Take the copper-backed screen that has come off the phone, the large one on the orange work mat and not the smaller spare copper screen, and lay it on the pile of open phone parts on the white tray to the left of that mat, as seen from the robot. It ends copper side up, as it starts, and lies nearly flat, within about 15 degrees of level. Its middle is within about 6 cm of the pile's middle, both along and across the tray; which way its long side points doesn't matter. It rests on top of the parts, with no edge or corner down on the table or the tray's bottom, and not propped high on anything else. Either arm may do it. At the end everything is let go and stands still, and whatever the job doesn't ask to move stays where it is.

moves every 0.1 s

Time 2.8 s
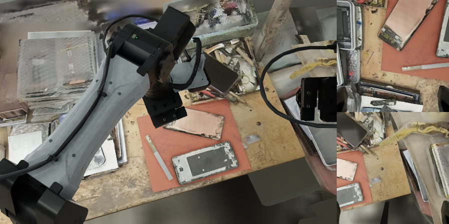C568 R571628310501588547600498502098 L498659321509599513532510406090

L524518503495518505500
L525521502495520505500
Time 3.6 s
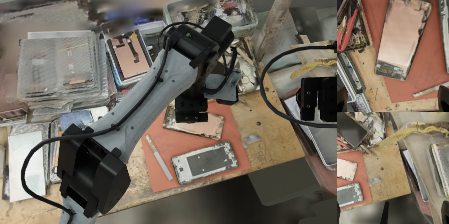C568 R571628310501588547600498502098 L513673326505600505498505400090

L512524497494518505500
L509524497495515504500
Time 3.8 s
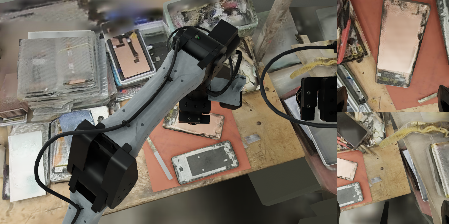C568 R571628310501588547600498502098 L516678326503600503490503401090

L504521496496511504500
L502518497496508503500
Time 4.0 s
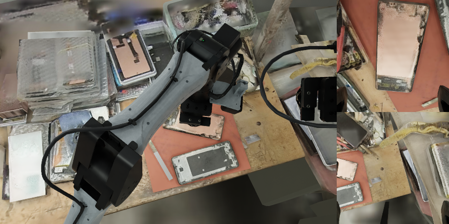C568 R571628310501588547600498502098 L517680326502600502485502401090

L501517497497507503500
L501519496496506503500
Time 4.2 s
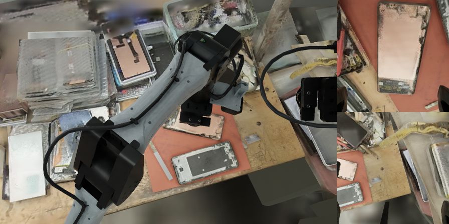C568 R571628310501588547600498502098 L517681326502600502483502402090

L500518495496505503500
L500518495496505503500
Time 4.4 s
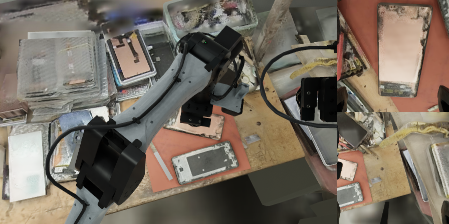C568 R571628310501588547600498502098 L518683327502600502481502402090

L499518494496504503500
L499519494496504503500
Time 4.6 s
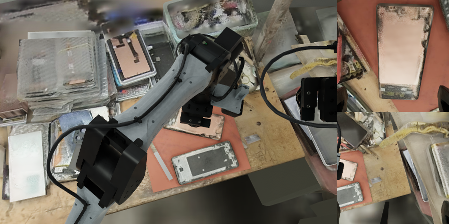C568 R571628310501588547600498502098 L518684327502600502479502402090

L499516494496503503500
L499513494496503503500
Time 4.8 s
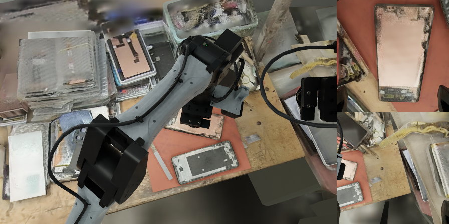C568 R571628310501588547600498502098 L518685327502600502479502402090

L498510494496502503500
L497508494496502503500
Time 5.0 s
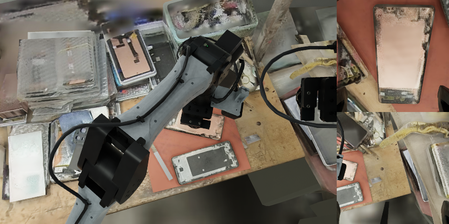C568 R571628310501588547600498502098 L519686327502600501478502402090

L497507494496502503500
L497507494497502503500
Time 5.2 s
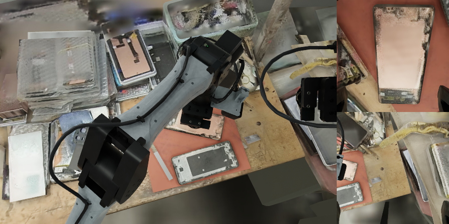C568 R571628310501588547600498502098 L519686327501600501478502403090

L497507494497501503500
L497506494497501503500
L497506494496501503500
L497506494496501502500
L497506494496501502500
L497506494496501502500
L497506494496501502500
L497506494496501502500
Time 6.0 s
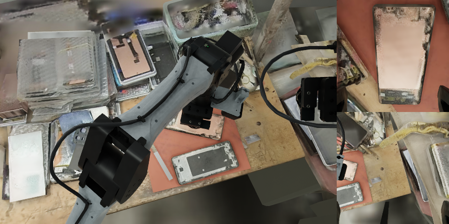C568 R571628310501588547600498502098 L518687327501600501477501403090

L497505494496501502500
L498503495497501502500
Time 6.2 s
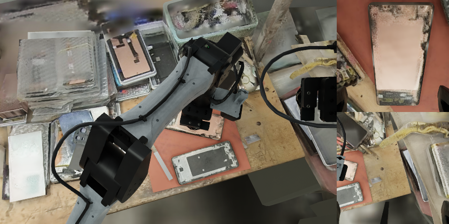C568 R571628310501588547600498502098 L518688326499600500477499403090

L499500496
L500498498
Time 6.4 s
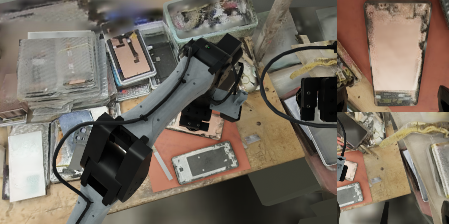C568 R571628310501588547600498502098 L518688326499600499477498403090

L501497499
L501498499
L501497499
L501498499
L501498499
L501498499
L501497499
L501497499
L506508495
L511517492500501500500
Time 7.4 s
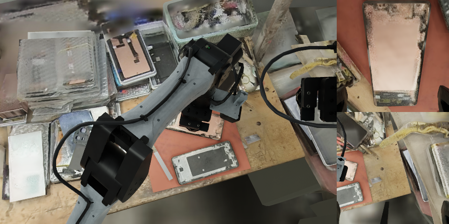C568 R571628310501588547600498502098 L518689325498600498476498403090

L512519491
L509521494
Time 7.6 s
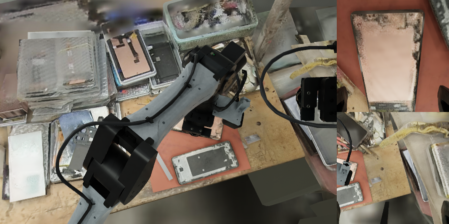C568 R571628310501588547600498502098 L520692323498600498474497404090

L505520500
L501520502
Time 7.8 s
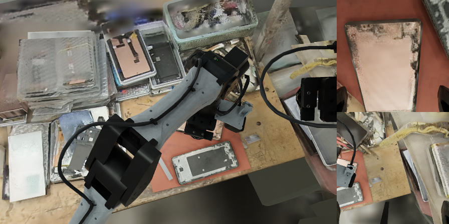C568 R571628310501588547600498502098 L521695322498600498472497404090

L500516503
L500514503
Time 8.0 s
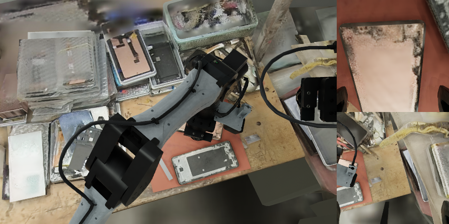C568 R571628310501588547600498502098 L521697322498600498472498404090

L500513503
L499513502
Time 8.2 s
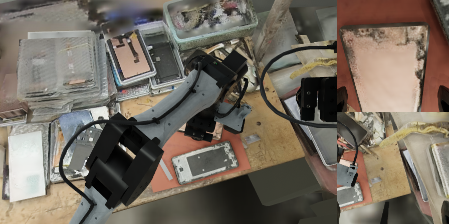C568 R571628310501588547600498502098 L521698322498600498472498404090

L499511501
L499511501
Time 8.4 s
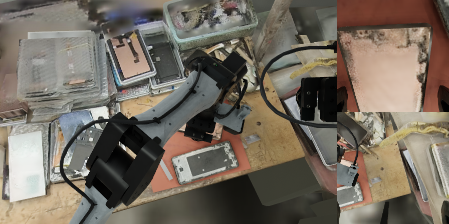C568 R571628310501588547600498502098 L521699322499600499472498404090

L499512501
L498512501
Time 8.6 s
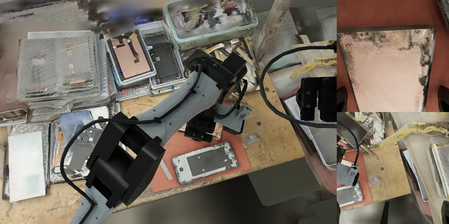C568 R571628310501588547600498502098 L522700322499600499472499404090

L498510500
L498508500
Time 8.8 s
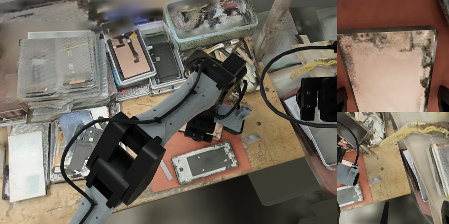C568 R571628310501588547600498502098 L522700323499600499472499404090

L497508499
L497508499
L497508499
L497508499
L497508499
L497508499
L497508499499498500495
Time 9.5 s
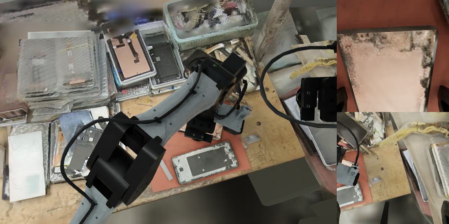C568 R571628310501588547600498502098 L522700323499600499473499404089

L497507499499498500495
L497508499499498500490
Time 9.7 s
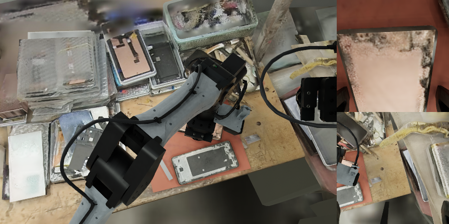C568 R571628310501588547600498502098 L522700322499600499473499404084

L497508499499498501490
L497508499499498501490
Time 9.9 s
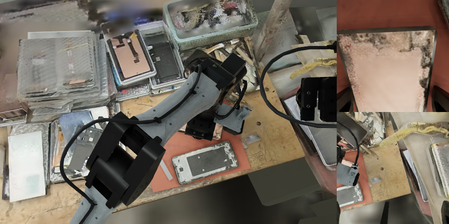C568 R571628310501588547600498502098 L522700322499600499473499404076

L496508499499498501490
L497508500499498501490
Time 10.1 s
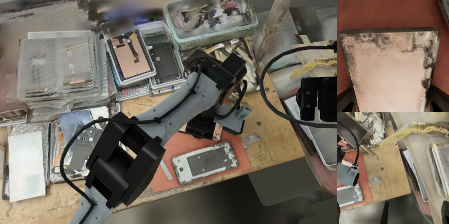C568 R571628310501588547600498502098 L522700322499600499473499404073

L497508500499498501490
L497508500499498501495
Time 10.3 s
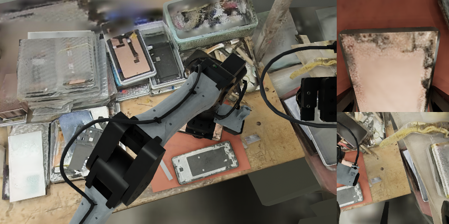C568 R571628310501588547600498502098 L522700322499600499473499404072

L497508500499498500495
L497508500499498500495
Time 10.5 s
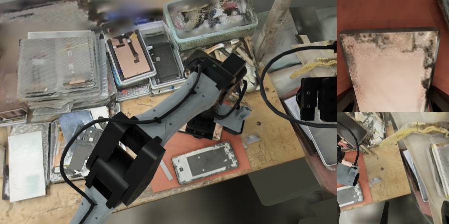C568 R571628310501588547600498502098 L522700322499600499473499404072

L497508500499498501505
L496508499
L496507499
L497507499
L497508500
L497507500
L497507500
L495496499
L493485499
L480470495
L467454492499497500500
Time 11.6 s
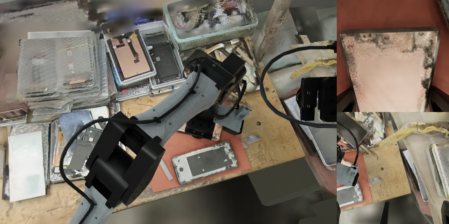C568 R571628310501588547600498502098 L520700322498600498473497404072

L455449489500496500500
L454446490502496499500
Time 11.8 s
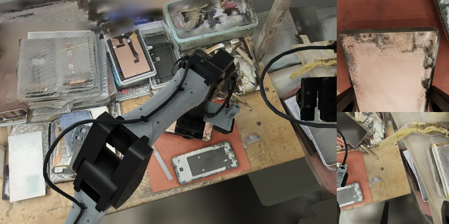C568 R571628310501588547600498502098 L512694320497600496477496403072

L460452491503498498500
L461463490
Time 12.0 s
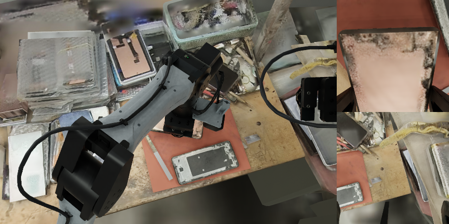C568 R571628310501588547600498502098 L506689319498600497479497402072

L459471488502500499500
L458474488
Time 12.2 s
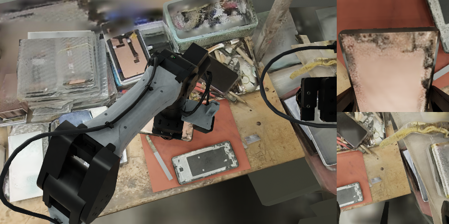C568 R571628310501588547600498502098 L499687317497600495481495402072

L459473491503499498500
L460474493504500498500
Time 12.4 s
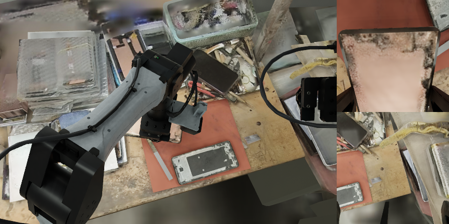C568 R571628310501588547600498502098 L492685315497600495482494402072

L461477493504500498500
L460481492504500498500
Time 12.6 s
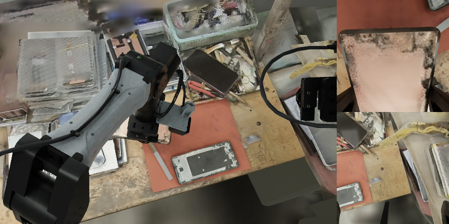C568 R571628310501588547600498502098 L486684314497600494484494401072

L458483492505500498500
L460485493505501498500
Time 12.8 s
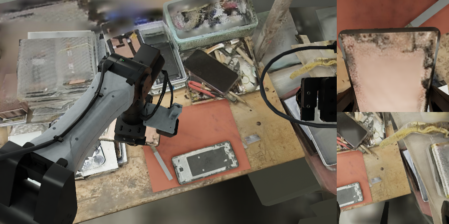C568 R571628310501588547600498502098 L479683312498600494486494401072

L460487493505501498500
L460489494505502498500
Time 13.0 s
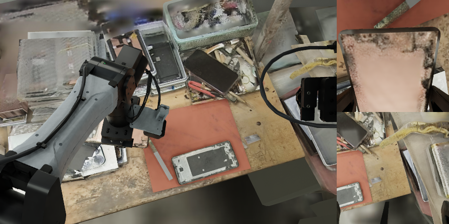C568 R571628310501588547600498502098 L472683311498600494487494401072

L461491493505502498500
L461495493505503499500
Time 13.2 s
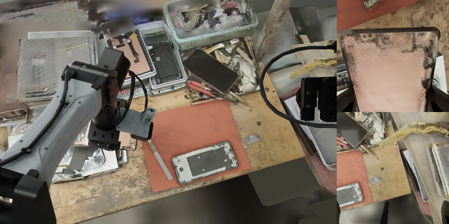C568 R571628310501588547600498502098 L465684309498600494489494401072

L465498494505504499500
L469500495505504499500
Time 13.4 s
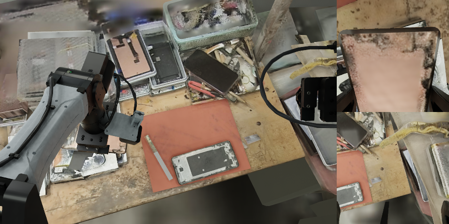C568 R571628310501588547600498502098 L459685308499600494489494401072

L475498497505504499500
L482499500505504499500
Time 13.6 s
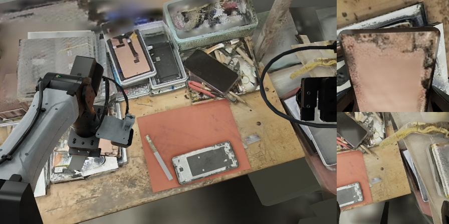C568 R571628310501588547600498502098 L455687307499600494489494401072

L488499501505504499500
L491500501505504500500
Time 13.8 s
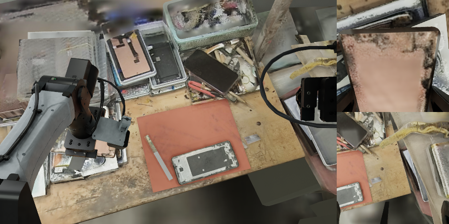C568 R571628310501588547600498502098 L453689306499600494487494401072

L492499501505503500500
L492497502505502500500
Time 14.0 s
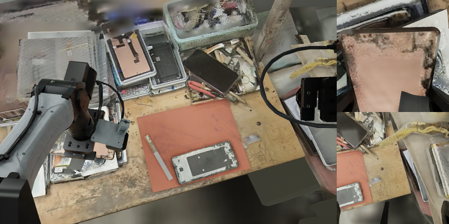C568 R571628310501588547600498502098 L452690306499600494487494401072

L493494503505502500500
L495495503505502500500
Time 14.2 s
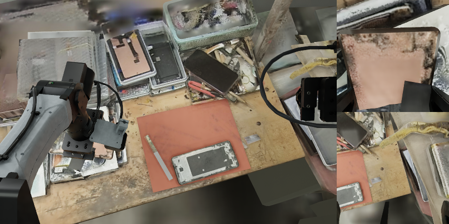C568 R571628310501588547600498502098 L452691306499600495486495401072

L496498501504502500500
L497501501503501500500
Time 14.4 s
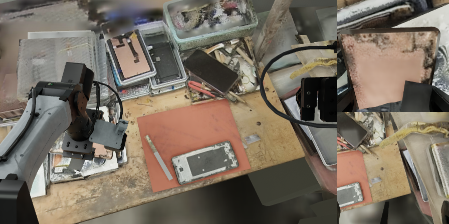C568 R571628310501588547600498502098 L452691306500600496486496401072

L497500501
L497500501
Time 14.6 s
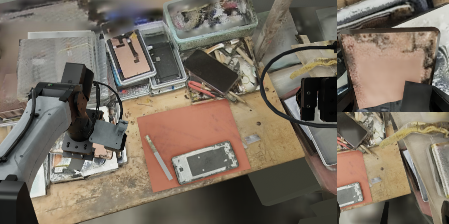C568 R571628310501588547600498502098 L452691306500600497486497401072

L497500500
L497500501
L497500500
L497500500
L497500501
L497500500
L497499500502501500514
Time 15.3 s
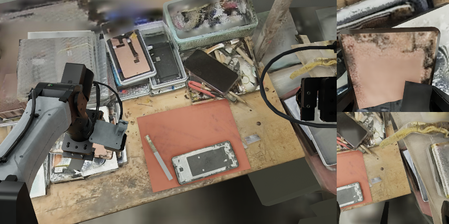C568 R571628310501588547600498502098 L452691306500600497486497401074

L497499500502501500514
L497498501502501500512
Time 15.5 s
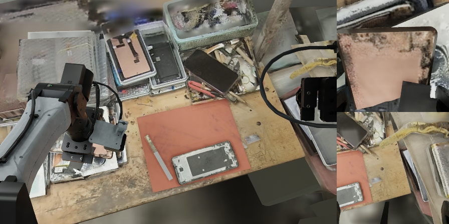C568 R571628310501588547600498502098 L451691306500600497486497401085

L498496501
L498486500502501500506
